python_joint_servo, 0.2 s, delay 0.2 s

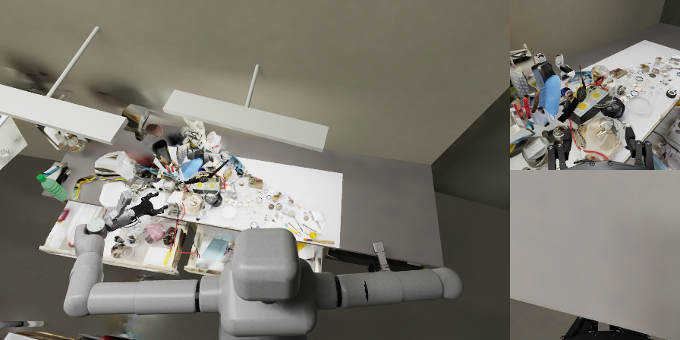R joints 21 82 -105 -85 82 -22 -11, 179 -544 -115, 49 -10 -86, 9 -98 17, 12. L joints -5 93 38 -74 -84 -25 -65, 406 428 204, 58 -75 -31, -79 -61 0, 68. Camera -112 37 1357, 50 -1 -87, -3 -100 0
right.servo_j([0.371, 1.437, -1.833, -1.492, 1.430, -0.381, -0.200])
right.gripper.move(0.012)
left.servo_j([-0.083, 1.617, 0.672, -1.286, -1.464, -0.432, -1.126])
left.gripper.move(0.068)

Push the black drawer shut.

right.servo_j([0.299, 1.563, -1.894, -1.655, 1.353, -0.529, -0.289])
right.gripper.move(0.070)
left.gripper.move(0.069)
